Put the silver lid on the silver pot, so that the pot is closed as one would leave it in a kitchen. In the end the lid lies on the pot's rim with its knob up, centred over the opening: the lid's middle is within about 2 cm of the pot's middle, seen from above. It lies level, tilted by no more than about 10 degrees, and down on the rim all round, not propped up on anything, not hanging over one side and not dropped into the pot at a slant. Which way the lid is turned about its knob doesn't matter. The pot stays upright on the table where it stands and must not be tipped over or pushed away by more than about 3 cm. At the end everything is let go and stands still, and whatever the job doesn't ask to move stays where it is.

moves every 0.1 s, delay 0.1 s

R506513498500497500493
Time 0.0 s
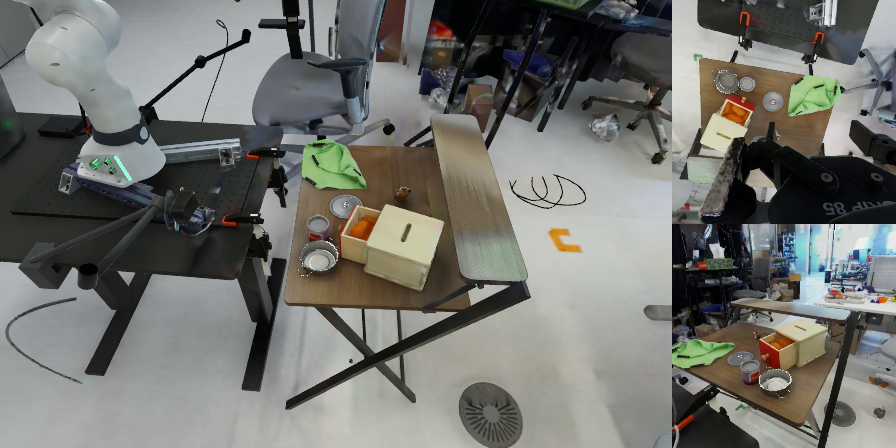C548 R480585459501600507485494599087e359510459

R511527496499493500493
R517540494499490499488
R521547492499488499494
R522549491499487499495
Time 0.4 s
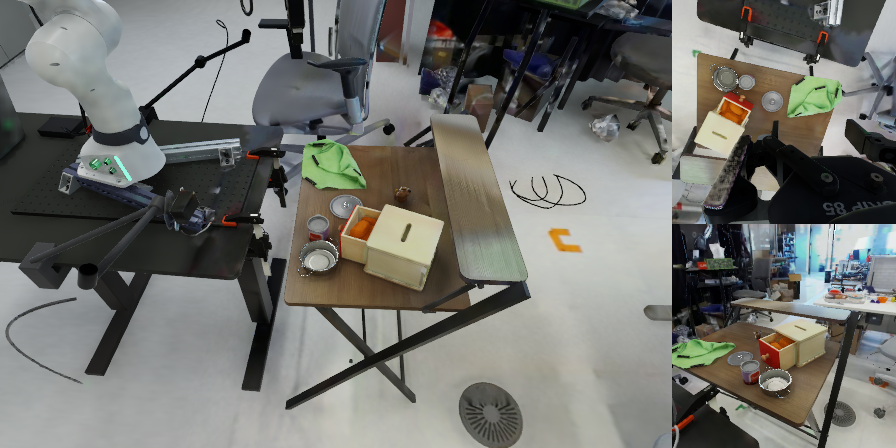C548 R482593458500600506479494597073e363510459

R517535492499490499500
R516533492498490499493
R517534492498490498493
R519539492498488498494
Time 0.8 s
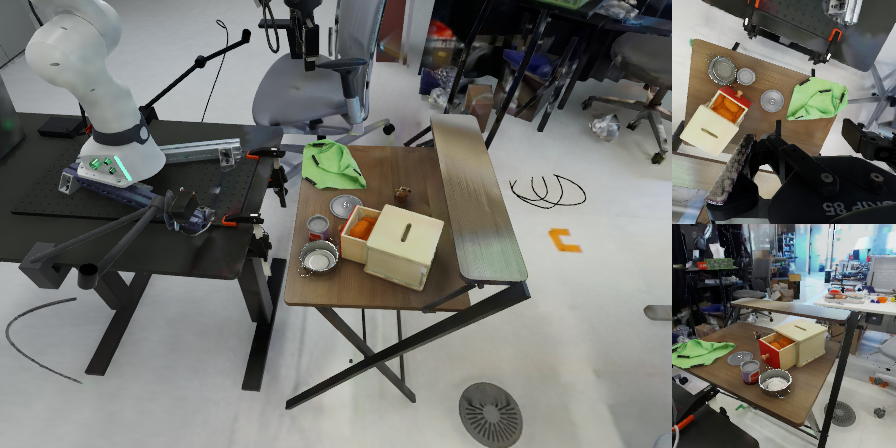C548 R487605457499600506469494595066e371510458

R515532493498490498500
R516536492498490499494
R517537492498489498494
R518542492498488498495
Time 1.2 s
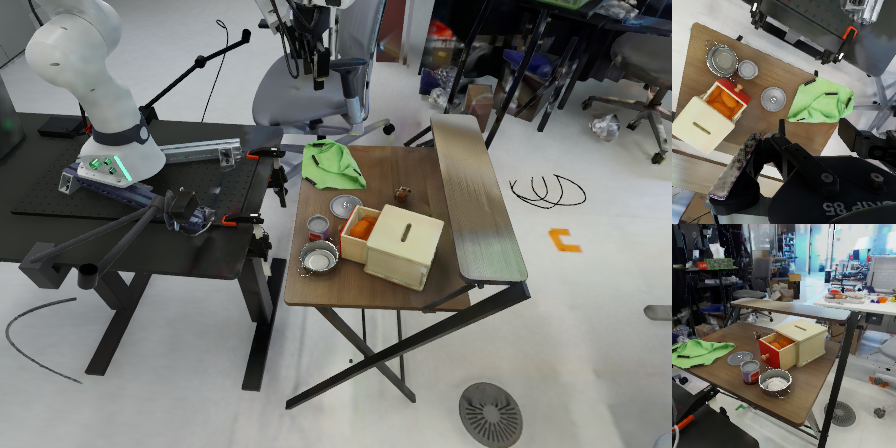C548 R491616455499600506461494592060e378510458

R515534493498490498500
R515536493498490499493
R516538493498489498493
R517542492498487498495
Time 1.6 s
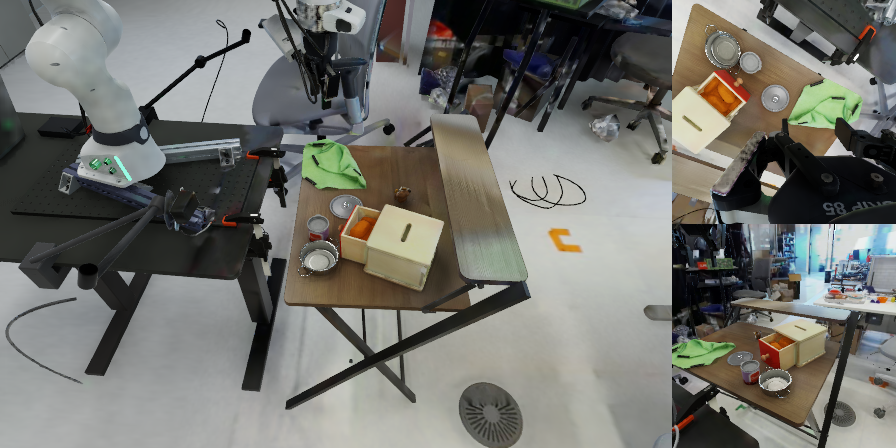C548 R494626454498600505453495588056e385512457

R514534493498490498500
R514536493498489499494
R515538493498489498493
R518542492497488498493
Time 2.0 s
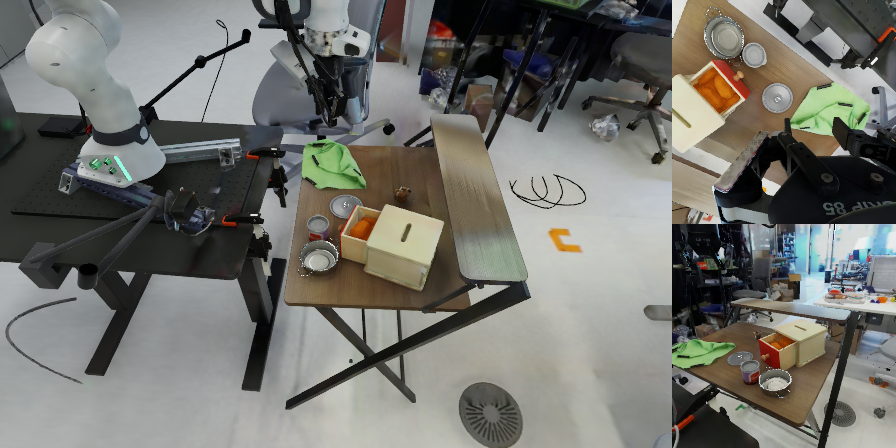C548 R497638453498600505444495583047e394514457

R515534493498490498500
R515536493498490498493
R517538492498489498493
R519541492498488498495
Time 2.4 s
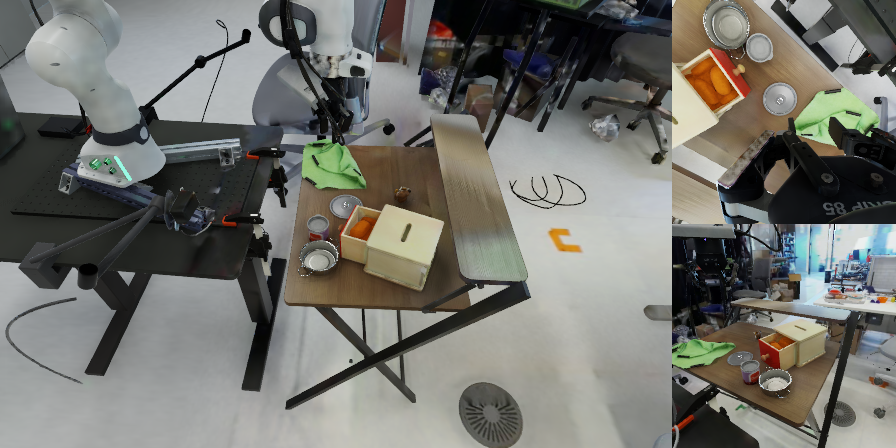C548 R499648452498600504437496578043e401517457

R517533492498490498500
R517536492498489499495
R518539491498489498500
R519543491498488498495
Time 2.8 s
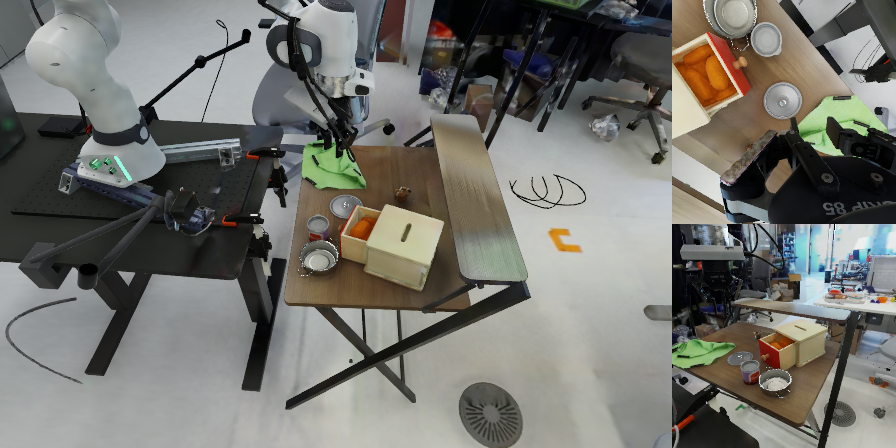C548 R501661452498600503429497571035e410522456

R517535492498490498500
R516538493498491498500
R516540495499491498500
R517544495499491498500
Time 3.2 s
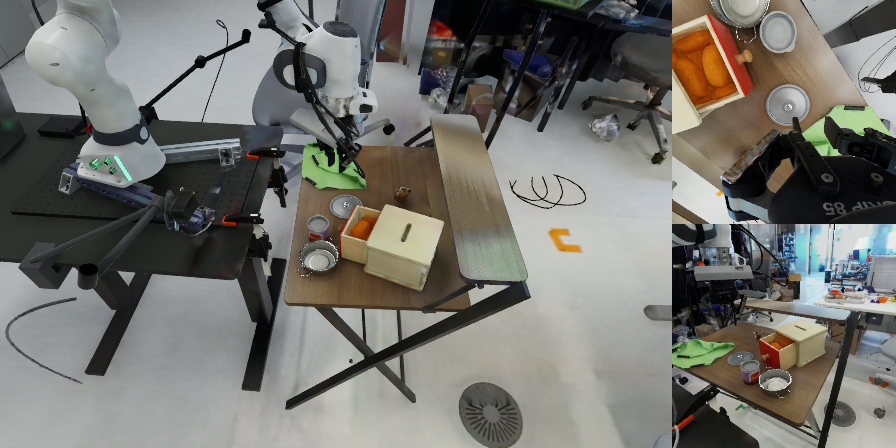C548 R503672450498600501423498564035e418528456

R515536496499493498500
R515538496499495498500
R515539496500497498500
R514538497
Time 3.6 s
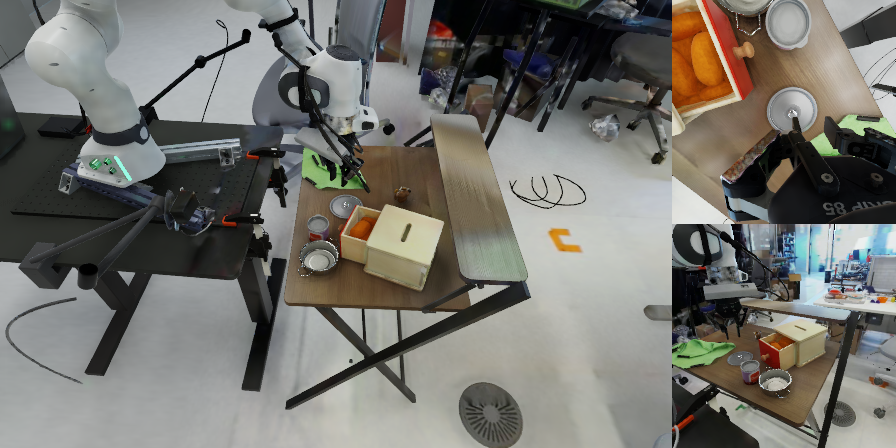C548 R504684450498600500421498561035e425534455

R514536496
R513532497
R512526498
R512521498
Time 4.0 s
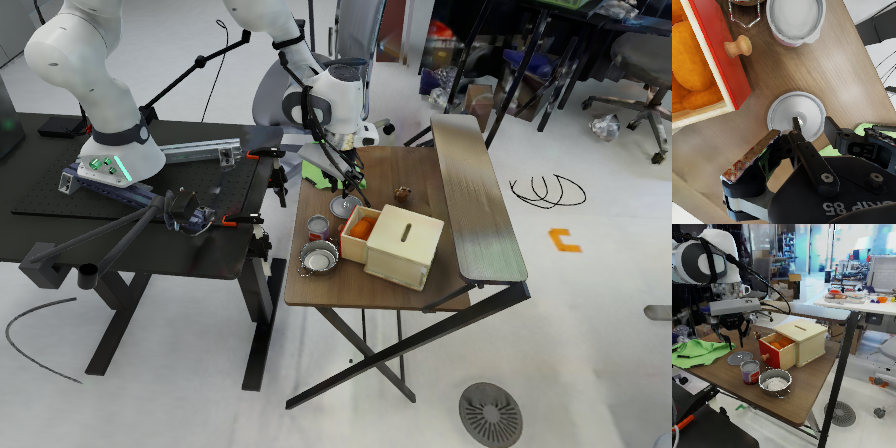C548 R505694449498600501421498561035e431541454

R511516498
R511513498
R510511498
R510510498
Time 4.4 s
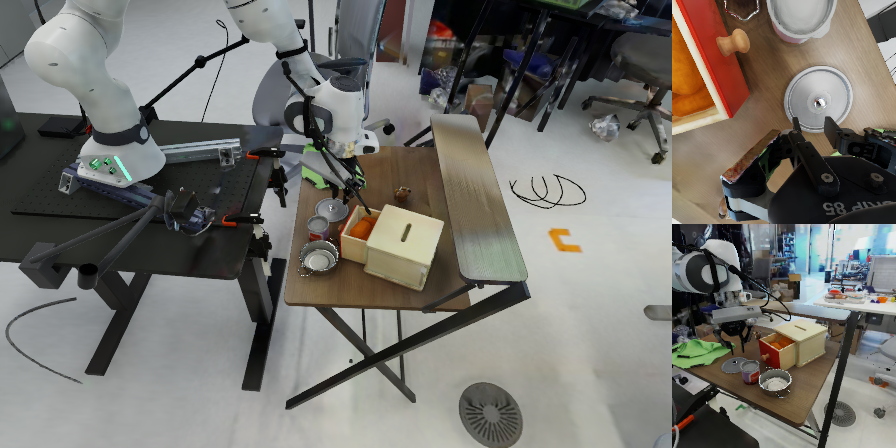C548 R506699449498600501421498561035e433544454

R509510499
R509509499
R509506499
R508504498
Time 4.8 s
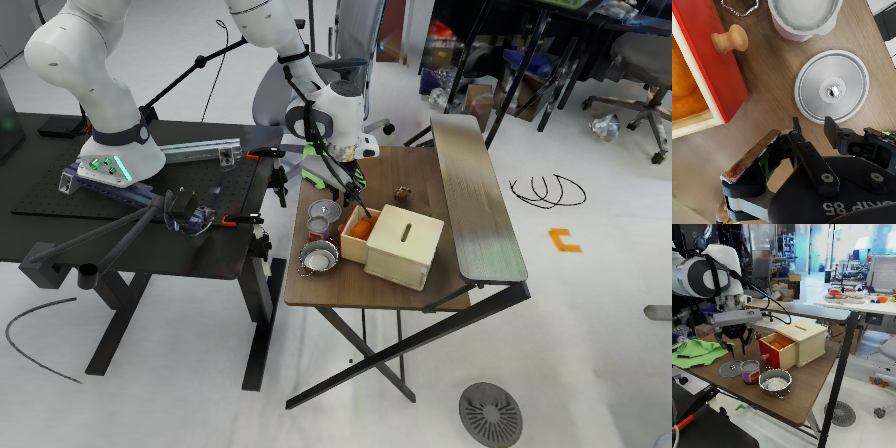C548 R506701449498600501421498561035e435546454

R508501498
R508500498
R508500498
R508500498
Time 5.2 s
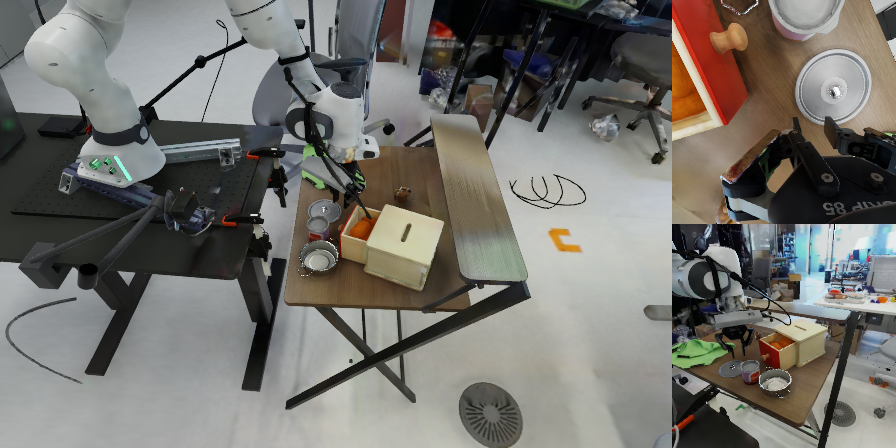C548 R506702449499600501420498561035e435547454

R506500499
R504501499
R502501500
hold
